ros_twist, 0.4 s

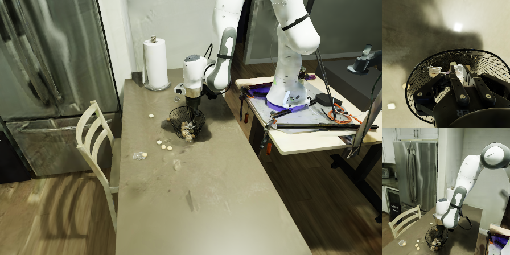R 482 41 70, -1 3 -100, -24 97 3, 23. Camera 658 1011 823, -13 -77 -62, -99 17 0

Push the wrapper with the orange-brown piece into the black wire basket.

twist: {linear: {x: 0.002, y: -0.001, z: -0.028}, angular: {x: 0.00, y: 0.00, z: 0.00}}
gripper: {position: 0.000}
